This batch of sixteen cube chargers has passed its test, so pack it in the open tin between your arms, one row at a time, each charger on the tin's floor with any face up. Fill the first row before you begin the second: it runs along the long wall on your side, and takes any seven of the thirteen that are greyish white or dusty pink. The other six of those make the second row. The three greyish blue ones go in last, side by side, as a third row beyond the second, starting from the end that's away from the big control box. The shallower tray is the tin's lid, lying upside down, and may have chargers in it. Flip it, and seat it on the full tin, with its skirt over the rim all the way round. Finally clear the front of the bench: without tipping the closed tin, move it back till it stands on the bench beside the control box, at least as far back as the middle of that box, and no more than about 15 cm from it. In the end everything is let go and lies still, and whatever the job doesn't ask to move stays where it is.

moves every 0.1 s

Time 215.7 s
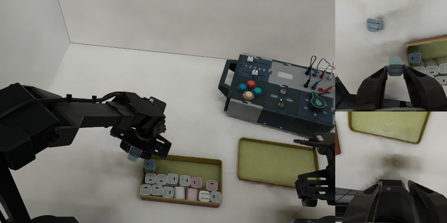C556 R590675304498600497600502501052 L484687340471596506590529467029

L534500496503491505490
L531501498503491505490
L527501498502492504490
L523501499502494503490
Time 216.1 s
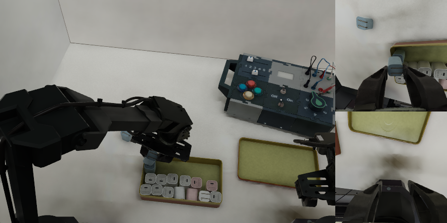C556 R590675304498600497600502501052 L494688338466594505591535477029

L515500500501496503490
L513499501501495503490
L512499502502494503490
L511499501502495503490
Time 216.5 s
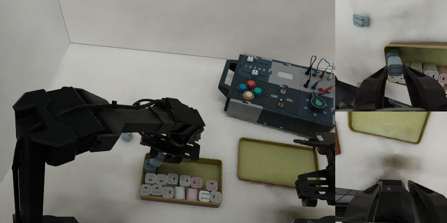C556 R590675304498600497600502501052 L499689337462593504591538483029

L509499501502496502490
L509499501501496502490
L509499502501495502490
L509499502502495502490
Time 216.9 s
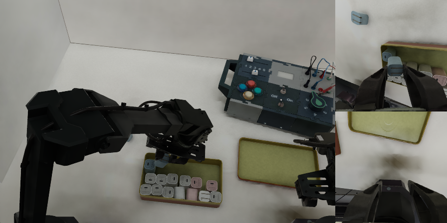C556 R590675304498600497600502501052 L502689337460592503591540488029

L507498502502497502490
L504498502
L502498503
L501498504
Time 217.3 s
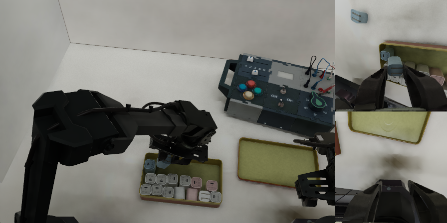C556 R590675304498600497600502501052 L503689336459591503591541490029

L501498504
L500498504
L500498503
hold
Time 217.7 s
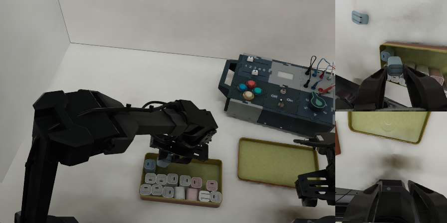C556 R590675304498600497600502501052 L503689337459591504590542490029

hold
hold
hold
L499505499
L499510498
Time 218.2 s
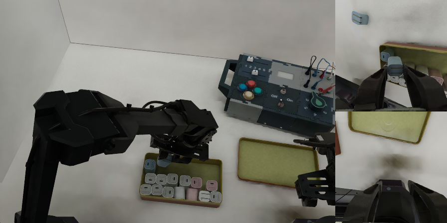C556 R590675304498600497600502501052 L504689337459591504591541491029

L498518498
L497524498
L497526497
L496525497
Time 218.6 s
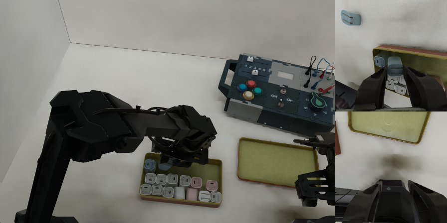C556 R590675304498600497600502501052 L504697338459591505591541491029

L496518497
L496513497
L495508496
L496505497
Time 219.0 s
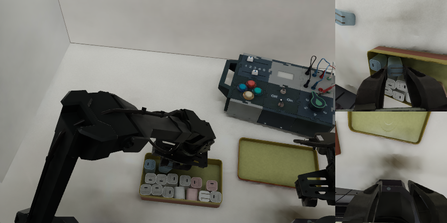C556 R590675304498600497600502501052 L504700338460591505591541491029

L495503497
L496502497
L496503497
L496503497
L496502497499500500514
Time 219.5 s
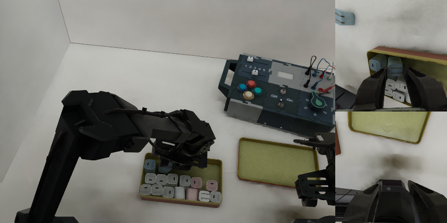C556 R590675304498600497600502501052 L504701337459591504591541490030

L497502498499500500512
L496496499499500500508
L496490502
L491490504500500500507
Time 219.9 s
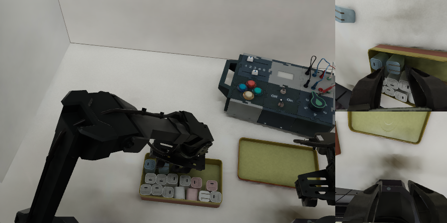C556 R590675304498600497600502501052 L502701336458591503590542489041

L487491506501500499507
L486493506501499498510
L489494504501499498507
L494495503
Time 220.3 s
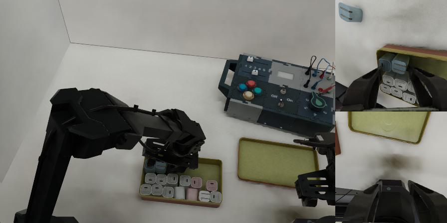C556 R590675304498600497600502501052 L498700336458591503590542490052

L500495503
L502494503501500499508
L503494502501500499508
L504479503501500499505
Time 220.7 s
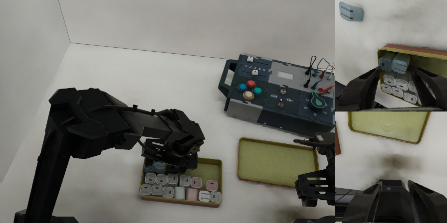C556 R590675304498600497600502501052 L497700336458590503590543490060

L505463504
L498468512500505493500
L492482521499509488500
L481492529498509487491
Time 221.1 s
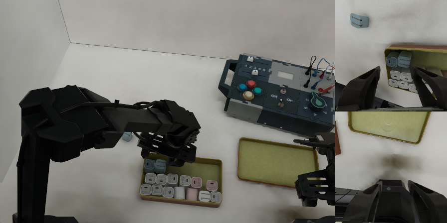C556 R590675304498600497600502501052 L495692339464593504591536481059

L474496534498508488492
L479496529499506490495
L480496528499506490500
L479496530499508489500
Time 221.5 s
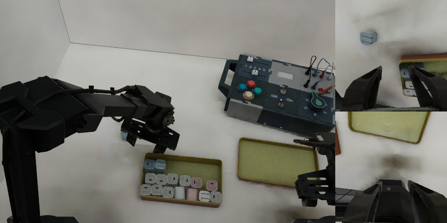C556 R590675304498600497600502501052 L487693349476597503592524470053

L480496528499506490500
L480498527500505491500
L483499524500505491500
L485499523500505492500
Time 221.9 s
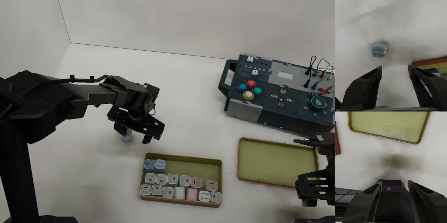C556 R590675304498600497600502501052 L480693356485599502591514461053

L487499521500503493500
L493498517501502495500
L495499516501502495500
L496500515501503495500
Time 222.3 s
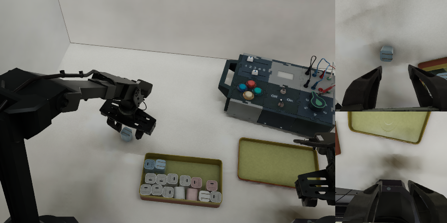C556 R590675304498600497600502501052 L476694360490600501590509457053

L496499516501503495500
L495499515501503495500
L496499514500502495500
L496499515501502495500
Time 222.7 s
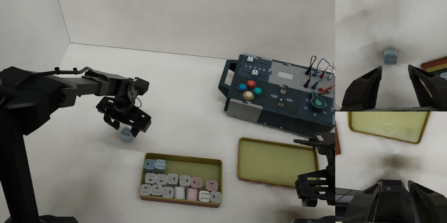C556 R590675304498600497600502501052 L474695362495600500588504453053

L496499513501502496500
L498498512501501497500
L500498510
L501497509
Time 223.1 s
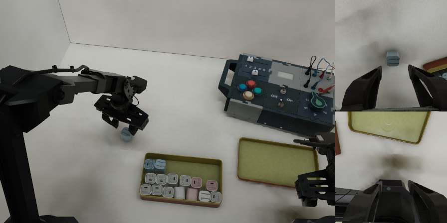C556 R590675304498600497600502501052 L473695364497600499588502452053

L501497508
L501497508
L500498506
L500499503
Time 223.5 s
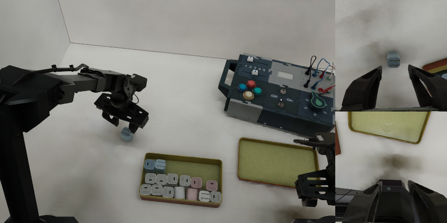C556 R590675304498600497600502501052 L473694365498600500588502452053

hold
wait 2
L498505500
L497510501501499500500
L497516500500499500495
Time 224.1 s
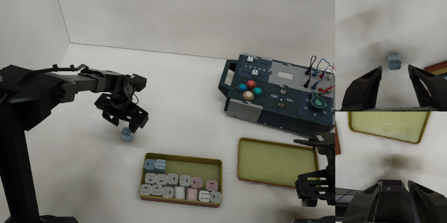C556 R590675304498600497600502501052 L473696366499600501588502452052

L499521498500499500495
L499518496499499500493
L499513495
L499508494
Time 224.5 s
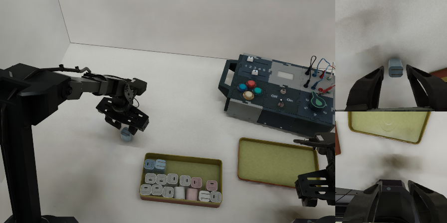C556 R590675304498600497600502501052 L473701367499600502588502453044

L498505494
L498503495
L498502494
L498502494
L498503494
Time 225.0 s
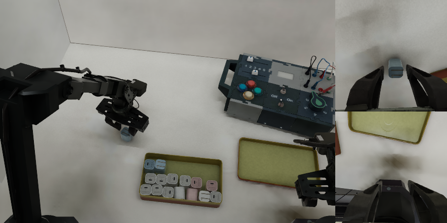C556 R590675304498600497600502501052 L473702366499600501588502453044

L499502495
L499501497
hold
hold
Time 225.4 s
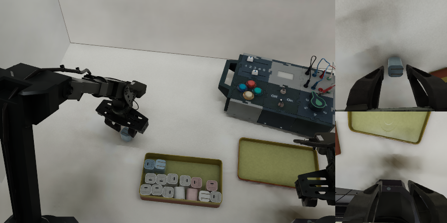C556 R590675304498600497600502501052 L473702365499600500588501453044

L500500500500500500494
L500500500500500500494
hold
hold
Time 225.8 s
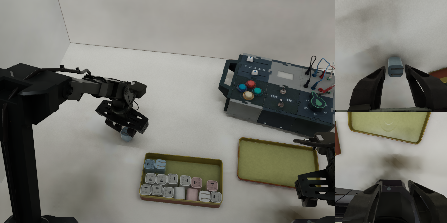C556 R590675304498600497600502501052 L473702365499600500588501453039

hold
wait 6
L500500500500500500476
L500500500500500500476
L500500500500500500487
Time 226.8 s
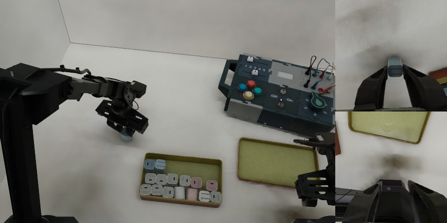C556 R590675304498600497600502501052 L473702365499600500588501453029

L500500500500500500487
L500500500500500500487
L500499500
L500498500
L500486500
L500474501
L505464500503497504490
L509460498504493507490
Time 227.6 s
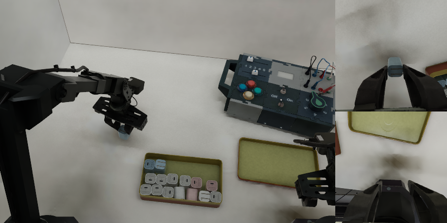C556 R590675304498600497600502501052 L472696364495600499591504458029

L522468490505493509490
L533477484505494509490
L528485488505498506490
L528489486504498506490
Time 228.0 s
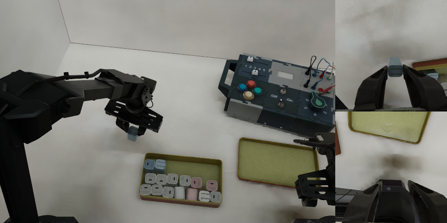C556 R590675304498600497600502501052 L480690358485599502593515466029

L529490483504496506490
L532491480503496506490
L537492479504497506490
L537493480504496507490
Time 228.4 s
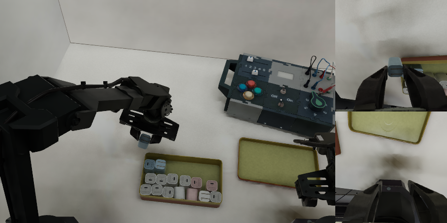C556 R590675304498600497600502501052 L490688351477597503594523475029

L536495480503496507490
L535498480503497507490
L532499481503497506490
L528500483502497505490
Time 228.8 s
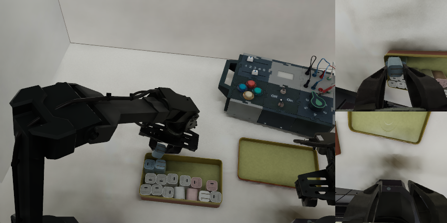C556 R590675304498600497600502501052 L500688343469595503593531482029

L524500487502498504490
L518499492502499503490
L516498494502499503490
L514498495502498503490
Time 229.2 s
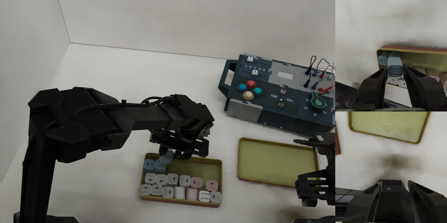C556 R590675304498600497600502501052 L505689339464593503592536486029

L514499495502498503490
L513498495502499503490
L513498496502499502490
L512498496502499502490
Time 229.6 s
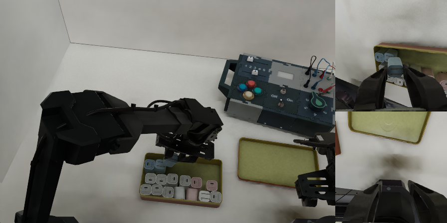C556 R590675304498600497600502501052 L508689338461592503591539489029

L512498496502499502490
L510498496
L508498498
L507498500
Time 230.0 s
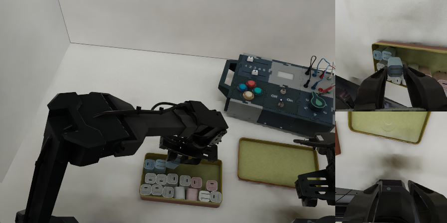C556 R590675304498600497600502501052 L509689336459591503591541491029

L506498500
L506497500
L506497500
L504498500
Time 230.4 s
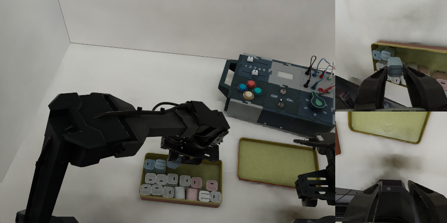C556 R590675304498600497600502501052 L510689336460591504591541490029

L502499501
hold
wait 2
L500504500
L499509499500500501490
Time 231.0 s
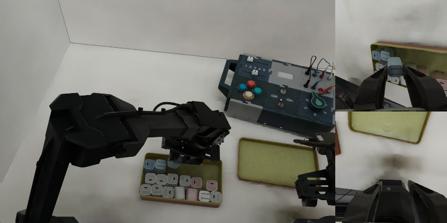C556 R590675304498600497600502501052 L511689337459591504591541490029

L499518499
L499524499
L499524500
L498523499
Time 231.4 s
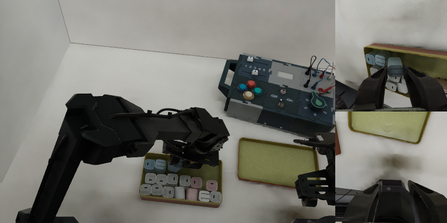C556 R590675304498600497600502501052 L511697337459591504591541490029

L498517499
L497513499
L497508499
L497504498
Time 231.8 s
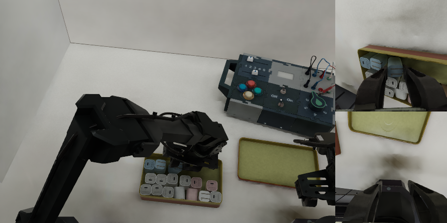C556 R590675304498600497600502501052 L511701337459591504591541490029

L497502499
L497502498
L497502499
L497502499
L497502499499500500514
L497501499499500500512
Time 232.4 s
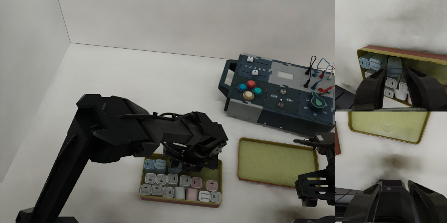C556 R590675304498600497600502501052 L511701337459591504591541490036

L495496499499500501508
L495490501
L490490503500500500507
L487491505500499499507
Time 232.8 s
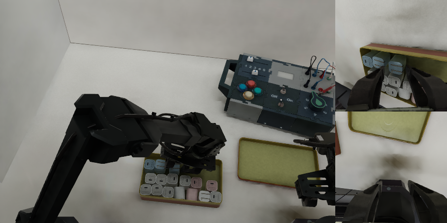C556 R590675304498600497600502501052 L509700336457590503590543489044

L487493506501499498511
L488494506501499498507
L493494504
L498494502
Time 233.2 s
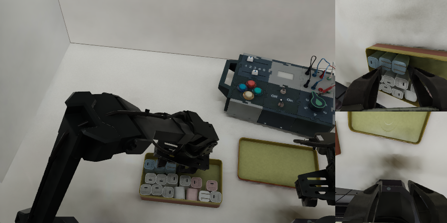C556 R590675304498600497600502501052 L505700336458591503590542490052

L501494502501500498509
L502493503501500499509
L503478503501500499505
L504463503
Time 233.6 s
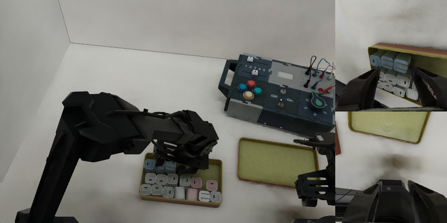C556 R590675304498600497600502501052 L504697336457590503590543490061

L507459496506501492500
L509464487510501487500
L509475474512503485500
L510483465512504485500
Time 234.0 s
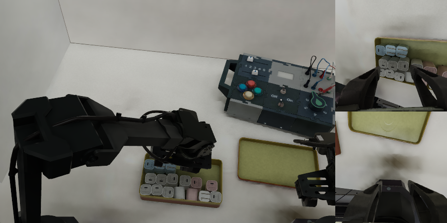C556 R590675304498600497600502501052 L506687330469594513594532493061

L509489462512504485500
L508493463512504485500
L505496475508504490500
L504497479507504492500
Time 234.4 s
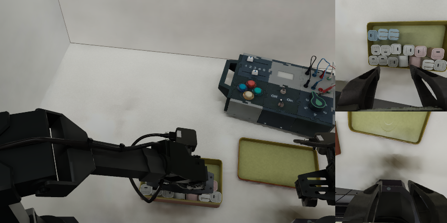C556 R590675304498600497600502501052 L509686318484595526598519493061

L503497482506502492500
L504498481506503492500
L504498483505503494500
L503498489504502496500
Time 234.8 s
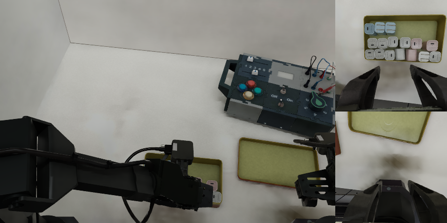C556 R590675304498600497600502501052 L510685312492594533599511492061

L502499492504502496500
L502499493504502495500
L502499492504502495500
L503499491504502495500
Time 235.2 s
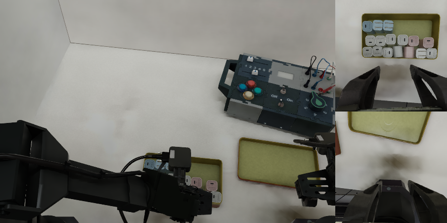C556 R590675304498600497600502501052 L510685309497593537600506492061

L502499492504502495500
L502499493504502496500
L501499496502502498500
L501499498
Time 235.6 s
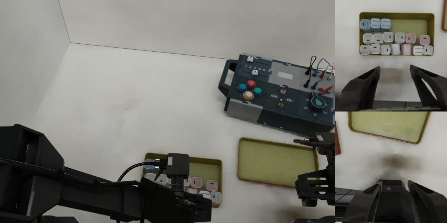C556 R590675304498600497600502501052 L511685307502591540600502491061

hold
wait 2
L500509496497501500500
L500518492494502500500
L499530495491501501500
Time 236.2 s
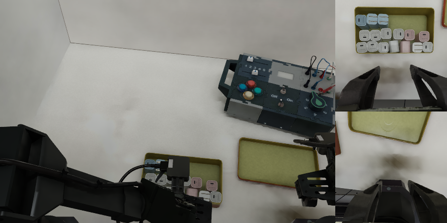C556 R590675304498600497600502501052 L511688305504593536599500489061

L497537499490500502500
L497537506493499502500
L497534509497499502500
L498524511
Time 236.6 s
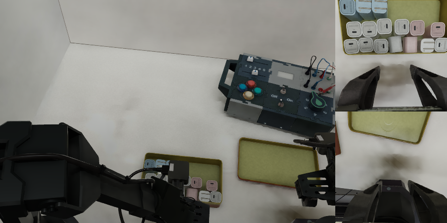C556 R590675304498600497600502501052 L511699306503595530599501488061

L499514513
L501506517
L502503521
L504502524
